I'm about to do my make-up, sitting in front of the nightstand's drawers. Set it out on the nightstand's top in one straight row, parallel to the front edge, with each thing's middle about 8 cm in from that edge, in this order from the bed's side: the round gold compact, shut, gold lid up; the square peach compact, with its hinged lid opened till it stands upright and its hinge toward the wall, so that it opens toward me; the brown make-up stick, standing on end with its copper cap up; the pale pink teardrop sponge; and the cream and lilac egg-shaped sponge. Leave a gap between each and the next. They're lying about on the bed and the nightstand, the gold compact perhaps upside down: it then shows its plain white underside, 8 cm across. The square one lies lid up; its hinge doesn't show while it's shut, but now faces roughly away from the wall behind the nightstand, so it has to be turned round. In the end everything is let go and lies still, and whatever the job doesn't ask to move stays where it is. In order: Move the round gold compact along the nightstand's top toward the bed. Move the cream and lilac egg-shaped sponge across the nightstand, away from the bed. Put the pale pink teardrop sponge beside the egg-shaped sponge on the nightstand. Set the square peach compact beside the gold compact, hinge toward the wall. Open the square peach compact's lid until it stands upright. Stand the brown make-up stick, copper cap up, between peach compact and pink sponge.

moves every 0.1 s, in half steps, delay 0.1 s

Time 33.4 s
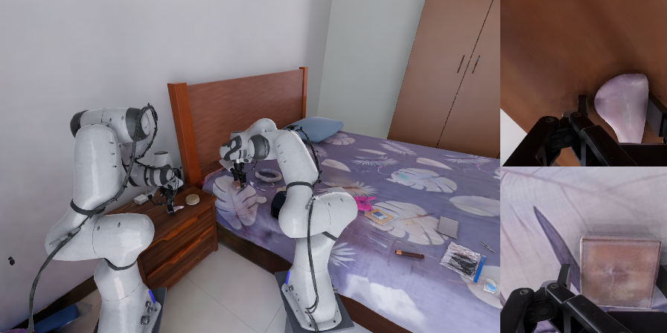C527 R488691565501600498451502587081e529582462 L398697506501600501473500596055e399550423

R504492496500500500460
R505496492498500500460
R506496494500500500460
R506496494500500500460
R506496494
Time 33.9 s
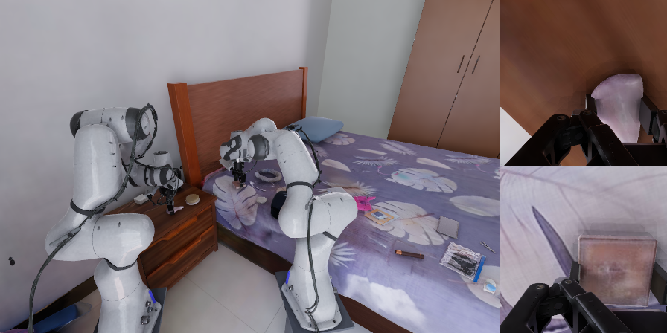C527 R487690565500600498451502587068e528582462 L399697506501600501473500596046e399550423

R506496494
R506496494
R506496494
R504492494 L500496498
R504486496 L500492498
R498474496500494500490 L496482494500506500500
R494462494500490500490 L493472490500510500500
R481448487500474500490 L482466477498524500500
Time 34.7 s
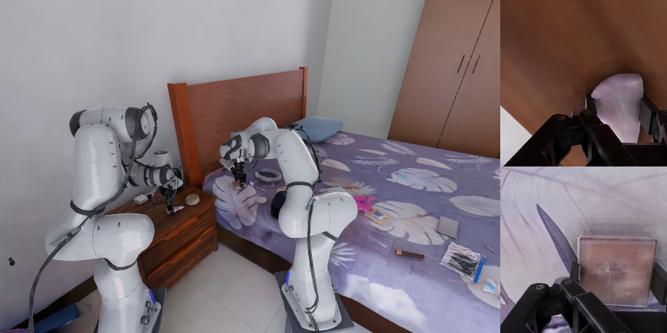C527 R488689565501600498450502587068e529580462 L398696506501600501474499597046e398549422

R470442478500462500490 L473462462498536500500
R453440467500442500490 L460464441498554500500
R445442458500426500490 L448466426496568502500
R434454451500408498490 L439474412498580502500
R428464445502396498490 L435482407498588502500
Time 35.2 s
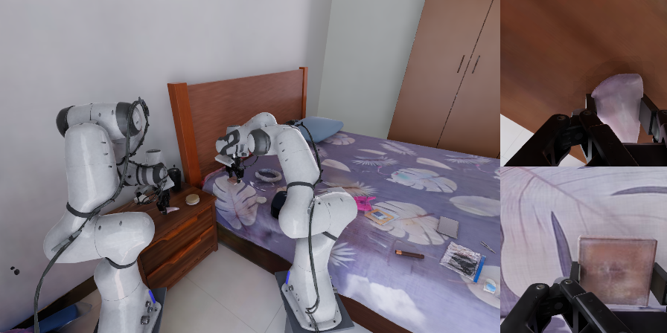C527 R481681562499600498430501571068e528576459 L393692500501600501499499600046e396545417

R422478442502390498490 L441496412500584502500
R420486442504388498490 L448506424502576502500
R418492444504386498490 L464514443502560502500
R418492446506384500490 L475520460502548502500
R416492450506384500490 L489522481502530500500
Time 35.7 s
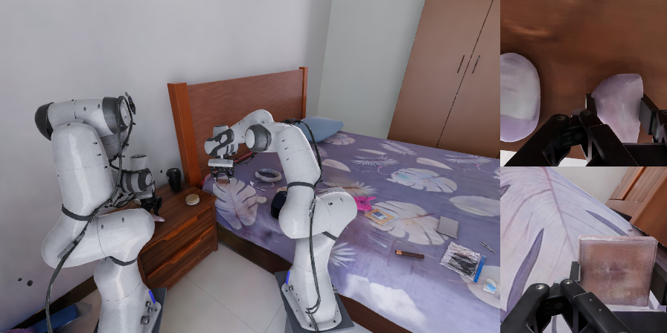C527 R463678548499600496400499502068e525572456 L381692483500600499550501586046e391540408

R414490452506386500490 L496522494502518500500
R415490456508386501490 L500520504502510500500
R413490458508386501490 L501520510
R419492464508392501490 L501518512
R424494470508400501490 L499514514
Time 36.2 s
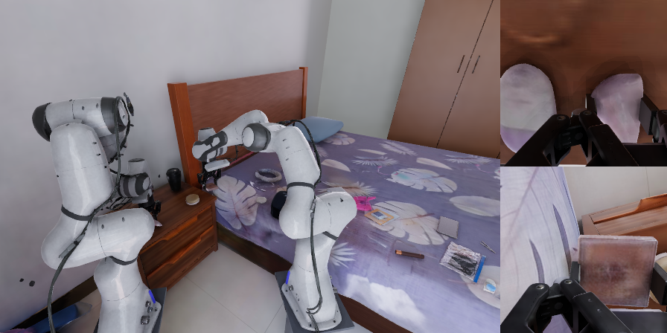C527 R446678536500600497426498433068e522571454 L380695479500600499559501581046e389541408

R434496479506418500490 L497512514
R445500488506430500490 L497510514
R460502499506450500490 L497510514
R469500510506464500490 L497510514
R481498519504480500490 L497510512
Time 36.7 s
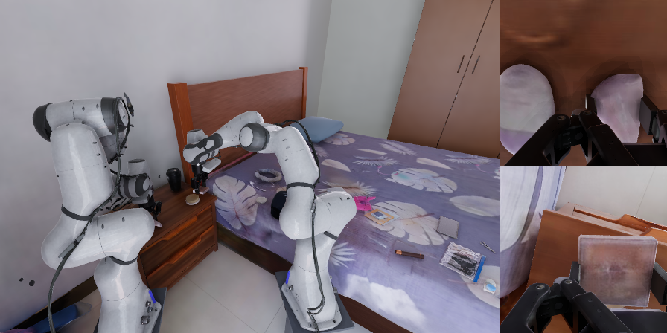C527 R435677527501600498466498406068e519571452 L380695480500600500560500580046e389541408

R486498525504490502490 L497508512
R488496527504496502490 L495504510
R490498527 L495502508
R490498527 L495500508
R490496527 L494500506
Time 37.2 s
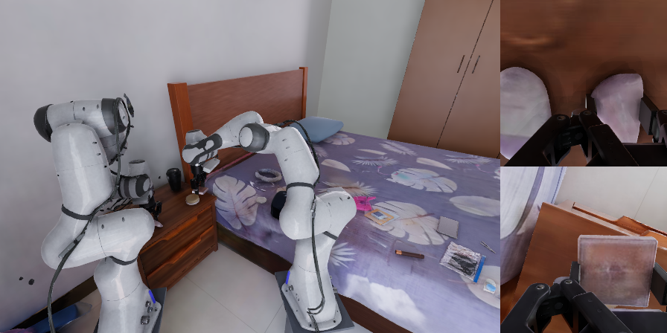C527 R435677527501600498472498404068e519572452 L380696480500600500560500580046e389542409

R490496527 L494500506
R490496527 L494500506
R490496527 L494500506
R490496527 L494500506
R490498525 L496502504
R493500517 L496502502
R495500510
R496500504
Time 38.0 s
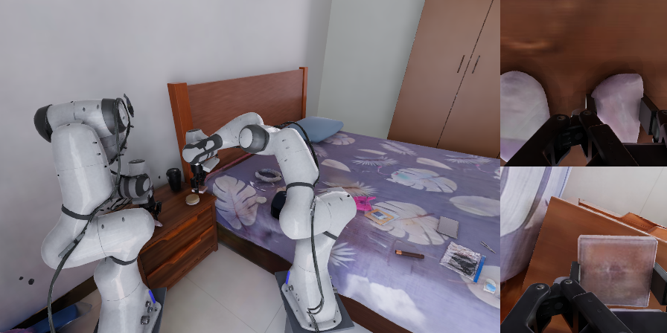C527 R434677530500600499472499404068e518573453 L380696481500600500560500580046e388542410

R496498502
hold
hold
hold
L502500500500498500521
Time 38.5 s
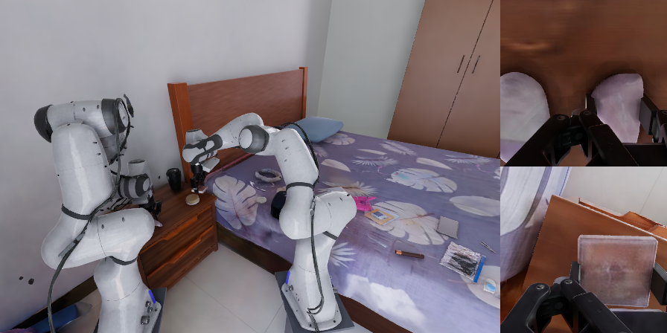C527 R434677530500600499472499404068e518574454 L380697481500600500560500580046e388542410

L502500500500498500521
L502500500500498500519
L502500500500498500509
hold
hold
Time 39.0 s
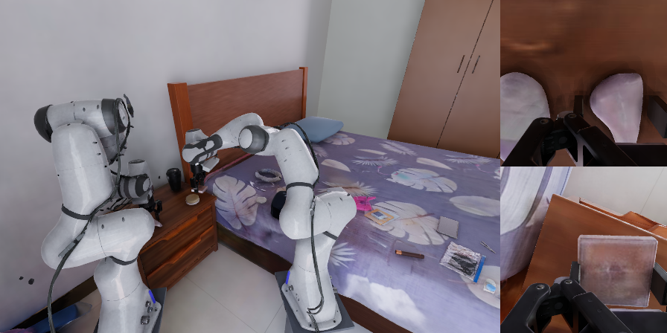C527 R433677530500600499473499404068e518574454 L380697481500600500560500580067e388542410

hold
hold
hold
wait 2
R496500494500494500490 L502494500
R489500491500486500490 L500490500
